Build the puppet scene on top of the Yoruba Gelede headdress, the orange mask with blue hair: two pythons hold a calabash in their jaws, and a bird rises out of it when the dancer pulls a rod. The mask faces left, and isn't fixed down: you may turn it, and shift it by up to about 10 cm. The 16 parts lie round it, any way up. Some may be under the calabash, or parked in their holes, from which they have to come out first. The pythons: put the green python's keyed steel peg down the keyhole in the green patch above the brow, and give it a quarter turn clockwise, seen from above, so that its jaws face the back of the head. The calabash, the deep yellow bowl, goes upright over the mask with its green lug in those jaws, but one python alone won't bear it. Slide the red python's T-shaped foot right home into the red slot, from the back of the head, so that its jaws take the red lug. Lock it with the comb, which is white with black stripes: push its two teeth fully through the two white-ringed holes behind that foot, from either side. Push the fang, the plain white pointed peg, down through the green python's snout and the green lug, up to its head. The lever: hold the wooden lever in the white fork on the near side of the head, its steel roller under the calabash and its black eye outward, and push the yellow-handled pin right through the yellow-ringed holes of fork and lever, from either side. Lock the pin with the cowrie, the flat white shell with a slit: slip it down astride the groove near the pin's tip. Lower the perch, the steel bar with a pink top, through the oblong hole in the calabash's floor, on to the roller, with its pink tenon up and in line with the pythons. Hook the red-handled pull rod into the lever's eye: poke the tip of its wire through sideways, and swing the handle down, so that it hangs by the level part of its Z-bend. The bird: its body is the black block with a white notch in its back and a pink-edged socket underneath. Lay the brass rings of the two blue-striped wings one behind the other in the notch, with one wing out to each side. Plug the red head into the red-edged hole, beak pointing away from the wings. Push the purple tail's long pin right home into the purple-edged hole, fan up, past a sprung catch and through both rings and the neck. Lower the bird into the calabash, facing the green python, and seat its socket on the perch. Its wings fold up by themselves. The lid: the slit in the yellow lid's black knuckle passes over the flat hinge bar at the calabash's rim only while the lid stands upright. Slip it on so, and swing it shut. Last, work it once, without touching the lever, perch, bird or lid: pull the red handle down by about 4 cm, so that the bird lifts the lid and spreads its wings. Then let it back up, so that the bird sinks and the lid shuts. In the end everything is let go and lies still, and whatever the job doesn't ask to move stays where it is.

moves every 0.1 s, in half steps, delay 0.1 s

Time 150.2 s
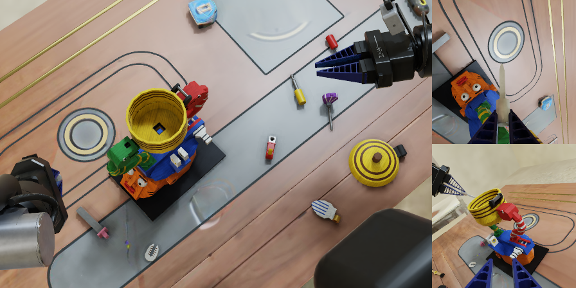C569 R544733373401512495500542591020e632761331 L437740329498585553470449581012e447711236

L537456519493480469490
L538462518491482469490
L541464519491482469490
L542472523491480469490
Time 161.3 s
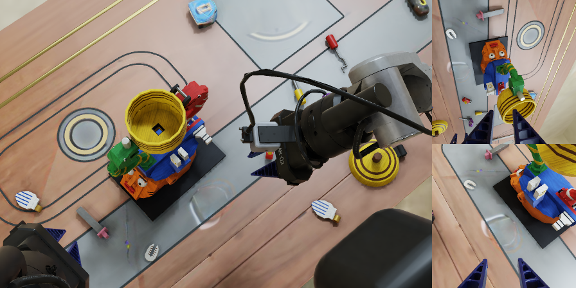C569 R514751333436577491485499599031e607728357 L449713297499588547435464566021e453687210

R461532444507480491500 Le507490495
R461534446507480491500e440490498
R461534446505480492500e441488496
R461534446504480494500
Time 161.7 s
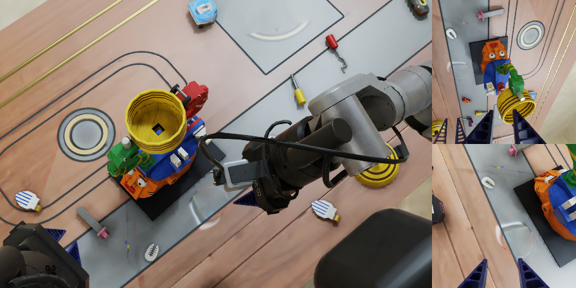C569 R506757322443581487472495596031e593727357 L449713297499588547434464566021e453686209

R461538446504480494500
R461538446504478494500
R461538446501478497500
R462538448499480498500
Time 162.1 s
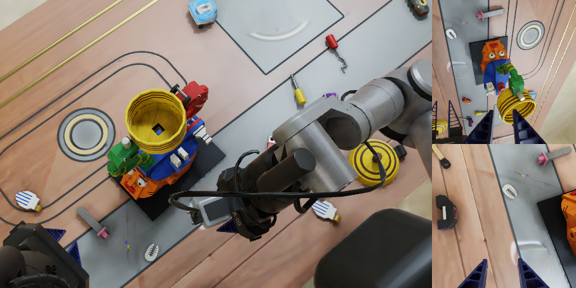C569 R498764312448583482457493590031e582729355 L449713297499588547435464566021e453686209

R462540448499478498500
R462540448497478499500
R465540449497478499500
R465542449498478501500
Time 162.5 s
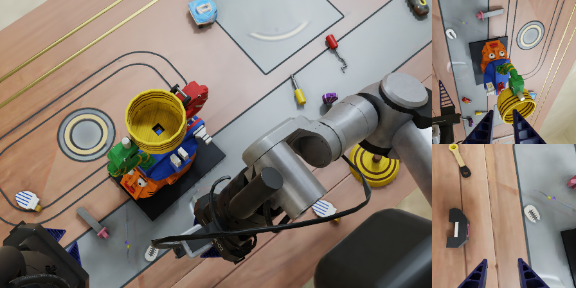C569 R490772301452583473444494582031e573733350 L449713297499588547435464566021e453686209

R463542450494478502500
R465544449492478501500
R468542452492480501500
R467542450488478502500
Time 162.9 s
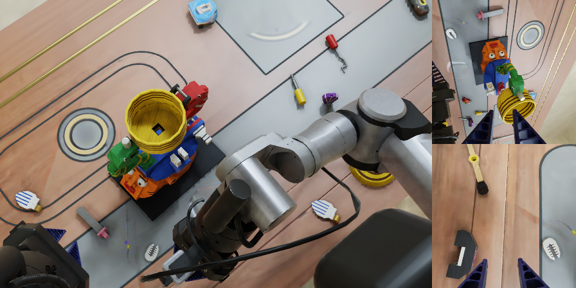C569 R483780291455581463431495572031e567738345 L449713297499588547435464566021e453686209

R468542454488478502500
R474538463488482502500
R485522476492490501500
R489520481494494500500
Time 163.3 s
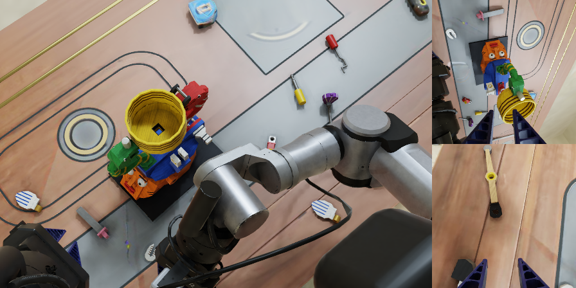C569 R477786283459577451421498562031e563743340 L449713297499588547435464566021e453686209

R487518477494490502500
R487520477494490502500
R489516483496494501500
R494514483496494499500
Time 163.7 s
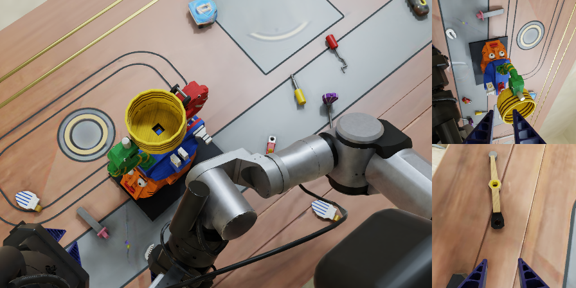C569 R474790280461575446418498557031e561745338 L449713297499588547435464566021e453686209

R495512485496494499500
R493510488e491490499
R493510488498496501500e492488501
R495510493498494501500
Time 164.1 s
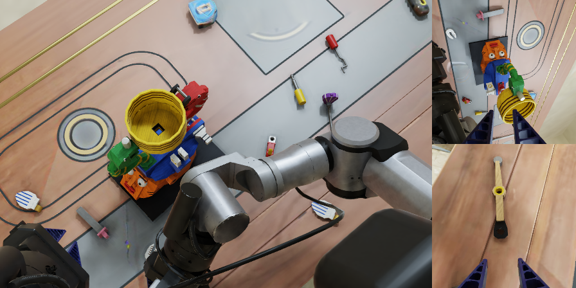C569 R473791277463573443416499554031e559745336 L449713297499588547435464566021e453686209

R495510493
R497504492
R501502496
hold
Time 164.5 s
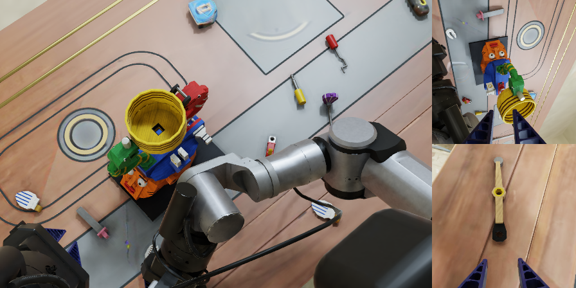C569 R472793276464573442415500552031e558744336 L449713297499588547435464566021e453686209

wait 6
R497508491
R495514485498500501500
R491520480496500501500
R489522481
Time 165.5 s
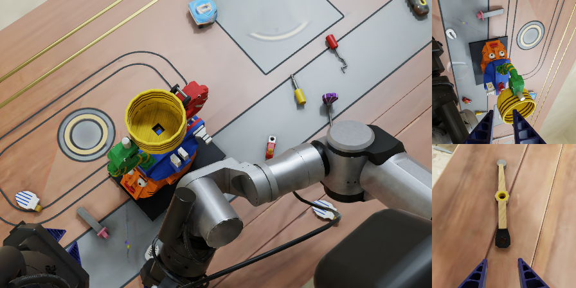C569 R471794273464572440415500552031e558745334 L449713297499588547435464566021e453686209

R492520484497500499500e492496495
R491516488e491490499
R492514496
R494512494
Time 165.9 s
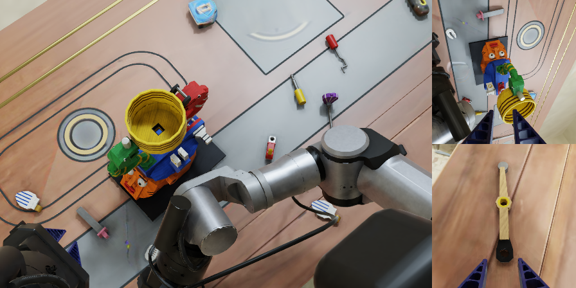C569 R470798270464571439415501552031e556746333 L449713297499588547435464566021e453686209

R493510492
R494506496
R495506498e495488504
R494508496e495486504
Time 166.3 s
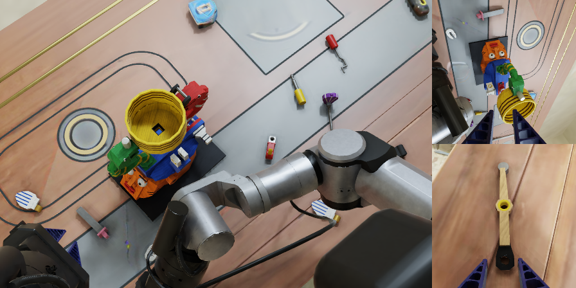C569 R469800268464570439414502552031e555746331 L449713297499588547435464566021e453686209

R496510501
R497506503501502502469
R496500501501500502469
R501500502500500500482
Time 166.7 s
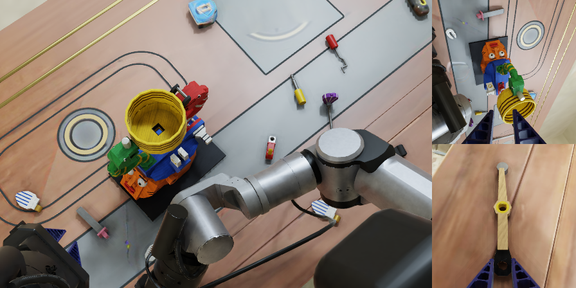C569 R468801267463570439415501552018e554745331 L449713297499588547435464566021e453686209

R501500504500500500484
R499500503500500500484
R499500503500500500484
hold
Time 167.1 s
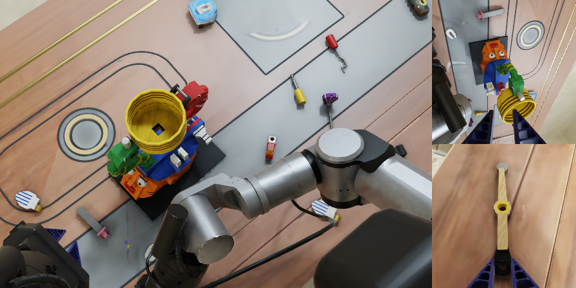C569 R468801267464570439414501552017e554744331 L449713297499588547435464566021e453686209

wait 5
R501484502 L509484512504504505500
R500468500 L518468525508510510500
R509454501502506499490 L532470546513516512500
R520452501503510497490 L539480556515516512500
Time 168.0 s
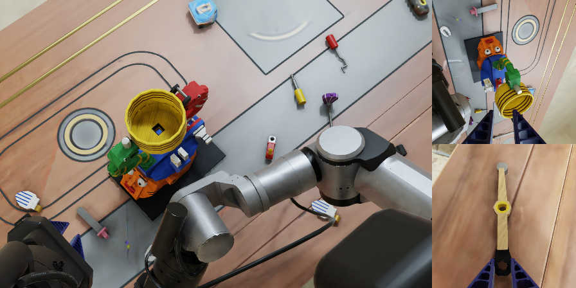C569 R468798268463571440415501553017e554743333 L451709301497586550439458568021e453685211

R524452502503510497490 L545488558512516510500
R515468499 L529492538506510506500
R522482503503508497490e510472522 L529500538510508505505
R534490507504518494490e517470528 L535504551515508505505
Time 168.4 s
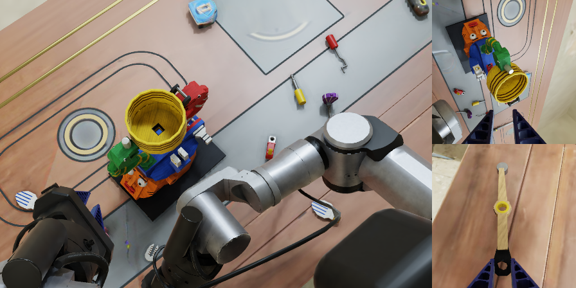C569 R472790268461573443419503559017e556738337 L458707310497582558448449569021e453685215

R543488508506520494490 L545510558515512505500
R532492499504510494490 L530508540508510504500
R535490502506512494490 L529510538514508503500
R543490508507522491490 L536510553522510503500
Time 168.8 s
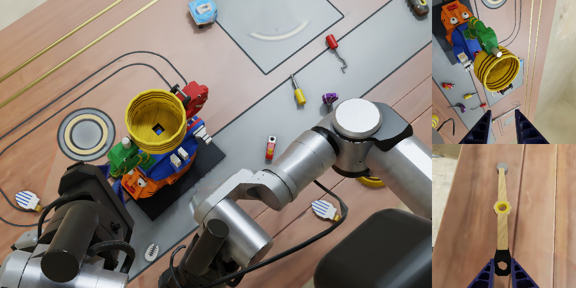C569 R479789270458577451428505569017e559734341 L465707320498575566454441566025e452686217

R546488504506518494490 L539516548520512503500e489522506
R550484509505524492490 L533516545525512504500
R560478519507532489490 L539518548530514502500
R556466526503532490490 L531520540534512500500
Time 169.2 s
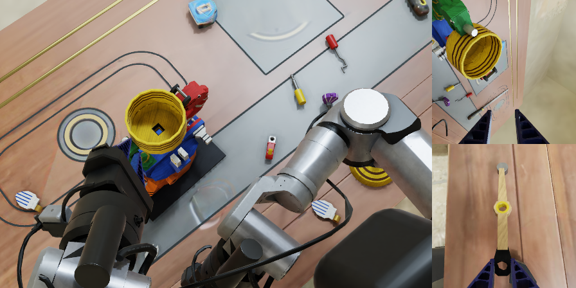C569 R488787273456582463444507582017e561730344 L472709331502561579461428557025e451690216

R548458534500532494490 L527520533534512500500
R525472523499520498490 L514520514517506500500
R525470521499518498490e514494510 L513518512518506498500
R534462536498530494490e520488514 L514510521532508499500
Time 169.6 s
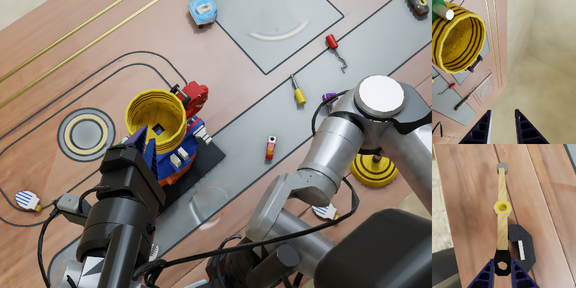C569 R496780279454584473461509592017e565725348 L477711337508544590465417543025e450694212

R526470525497522497490 L510522511519506500500
R522468526497520497490 L511522507516506498500
R529458538496528495490 L509510512527506499500
R520464531497522499490 L508520505518506498500
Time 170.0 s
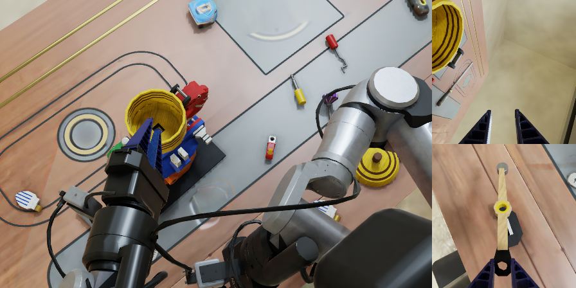C569 R502774286453586480480512597017e569723350 L478712340512526596466410528025e449698209

R517464530496520501490 L510518505518506498500
R521458541494524500490 L507510508527506499500
R517458541494522502490 L508518504522506496500
R516458539494524502490 L503516503522506496500
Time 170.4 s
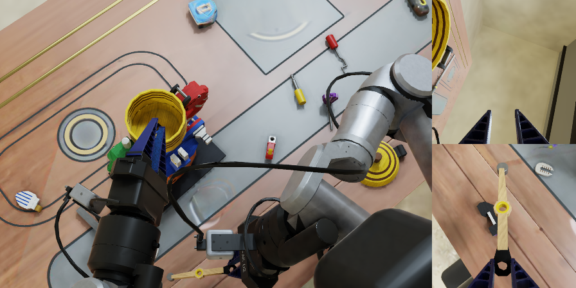C569 R506766293450585485497516599017e575718354 L480714342516510598467407515025e447710209

R520454544492526501490 L504510505528506496500
R515456541492522501490 L498514505524504496500e511610507
R513456542492524503490 L496512506524502496500
R513452548491528503490 L498510507528504496500
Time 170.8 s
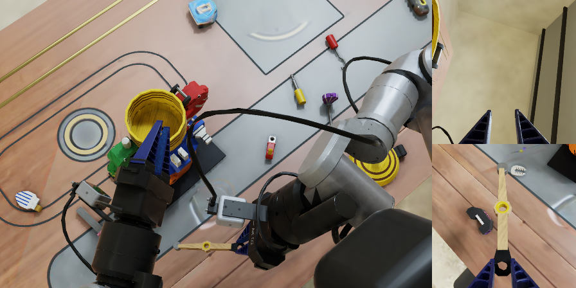C569 R509758302448584489514521597017e583714356 L482716343521492597467406499025e448730210

R511458543491522503490e537492508 L498514505522504496500
R507458544489522504490e539498507 L493510505509500497500
R507454549487526505490 L494502502
R503458544489524506490
